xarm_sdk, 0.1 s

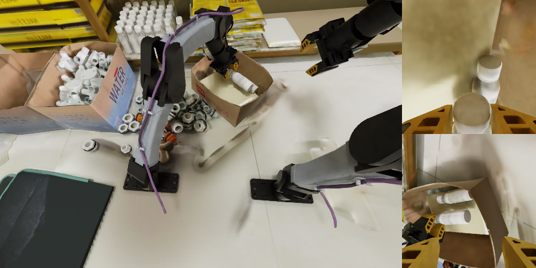R 337 -257 184, 42 19 -89, -81 -35 -46, 50. L 464 -53 30, 13 -46 -88, 62 -66 43, 27. Camera -70 14 482, 45 8 -89, 7 -100 -5
right.set_servo_cartesian([337.1, -257.0, 184.2, -152.6, 0.3, -66.4])
right.set_gripper_position(454)
left.set_servo_cartesian([464.4, -53.0, 30.3, 153.7, 11.8, 37.5])
left.set_gripper_position(250)

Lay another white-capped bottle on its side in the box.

right.set_servo_cartesian([337.3, -257.0, 184.1, -152.6, 0.2, -66.4])
left.set_servo_cartesian([455.9, -54.3, 5.0, 157.7, 13.2, 38.9])
left.set_gripper_position(0)
